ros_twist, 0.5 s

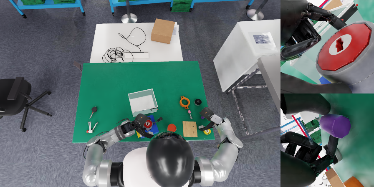R 398 -503 11, 32 -33 -89, 72 69 0, 27, tips 35 135 106, 44 136 144, 30 99 79, 7 105 80, -18 110 73. L 310 13 128, 0 -1 -100, -88 48 -1, 70, tips 87 -111 117, 95 -166 138, 48 -91 76, 27 -99 79, 11 -103 74. Camera 51 53 1287, 42 0 -91, -4 -100 -2

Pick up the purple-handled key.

right_twist: {linear: {x: 0.000, y: 0.000, z: 0.001}, angular: {x: -0.01, y: -0.01, z: 0.00}}
right_gripper: {position: 0.000}
right_thumb: {thumb_x: 0.000, thumb_y: 0.005, thumb_z: -0.016}
right_index: {index_x: 0.000, index_y: 0.002, index_z: 0.001}
right_middle: {middle_x: 0.000, middle_y: 0.000, middle_z: 0.000}
right_ring: {ring_x: 0.000, ring_y: 0.000, ring_z: 0.000}
right_little: {little_x: 0.000, little_y: 0.000, little_z: 0.000}
left_twist: {linear: {x: 0.001, y: 0.000, z: -0.005}, angular: {x: 0.00, y: 0.00, z: 0.01}}
left_gripper: {position: 0.026}
left_thumb: {thumb_x: 0.000, thumb_y: 0.000, thumb_z: 0.000}
left_index: {index_x: 0.000, index_y: 0.000, index_z: 0.000}
left_middle: {middle_x: 0.000, middle_y: 0.000, middle_z: 0.000}
left_ring: {ring_x: 0.000, ring_y: 0.000, ring_z: 0.000}
left_little: {little_x: 0.000, little_y: 0.000, little_z: 0.000}
